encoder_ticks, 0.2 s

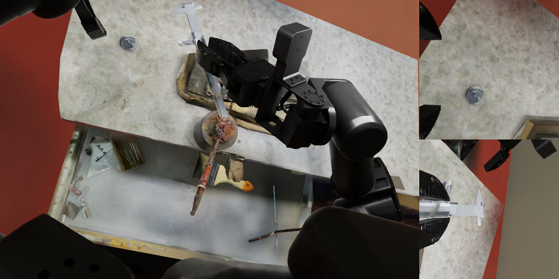R joints -33 -23 36 -128 -94 61 -61, 432 64 172, 63 53 -57, 57 -81 -13, 24. L joints -54 60 -51 -109 16 68 -61, 484 286 75, 17 -30 -94, -87 -50 0, 91. Camera 112 236 722, 23 -34 -91, 13 -92 37
1668,1781,2458,586,981,2747,1357,24,1430,2733,1468,806,2232,2823,1358,91

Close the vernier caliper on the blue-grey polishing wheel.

1643,1870,2535,691,1009,2745,1296,0,1429,2732,1462,808,2229,2821,1357,90
